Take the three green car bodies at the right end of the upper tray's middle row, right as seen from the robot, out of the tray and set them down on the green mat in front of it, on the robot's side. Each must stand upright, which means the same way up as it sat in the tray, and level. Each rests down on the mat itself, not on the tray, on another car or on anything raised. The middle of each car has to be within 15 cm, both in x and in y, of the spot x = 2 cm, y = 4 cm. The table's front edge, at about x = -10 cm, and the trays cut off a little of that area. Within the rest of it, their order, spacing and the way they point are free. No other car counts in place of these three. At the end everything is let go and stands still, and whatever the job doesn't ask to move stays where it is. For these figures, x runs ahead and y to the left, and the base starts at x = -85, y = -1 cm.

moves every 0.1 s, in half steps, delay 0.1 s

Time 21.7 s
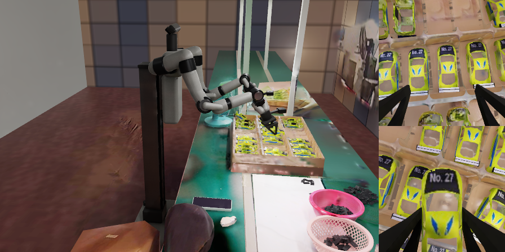C520 R618674704544589511524500403050e520628684 L620666764553584488478500402089e522641785

R447504485498464502490
R455496492498462498490
R459490496499462496490
R455492496500462498490
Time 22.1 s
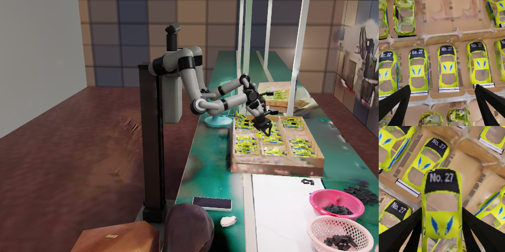C520 R608677702539590520546500411050e515625670 L620666764553584488478500402089e522641785

R453496492498462500490
R453496496500462500490
R455492496500462498490
R449494495498462498490
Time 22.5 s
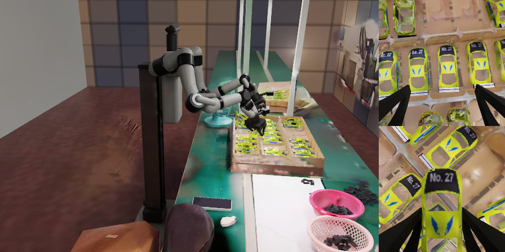C520 R597677703531590532571500430050e508615656 L620666764553584488478500402089e522641785

R443496496498464500490
R437494497500472500490
R433494497500480500490
R425498500500484500490
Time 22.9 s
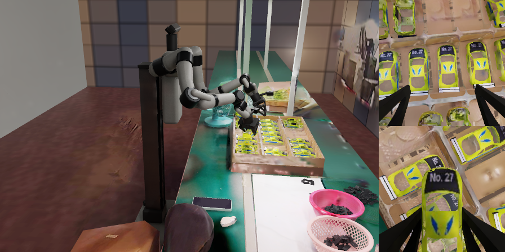C520 R587676703525590536583499445050e503608649 L620666764553584488478500402089e522641785

R442506502500490502490
R444506502500490502490
R438498503500486500490
R426498502500484500490
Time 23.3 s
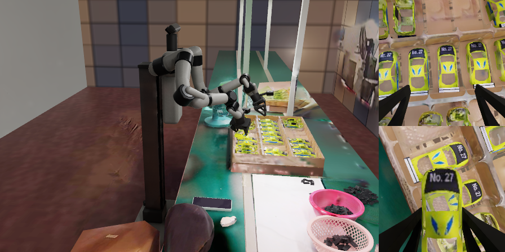C520 R575676704521590538588499453050e496604644 L620666764553584488478500402089e522641785

R449502499500490500490
R447504497500490500490
R438500503500486498490e475450483
R424500504500484500490e475440483
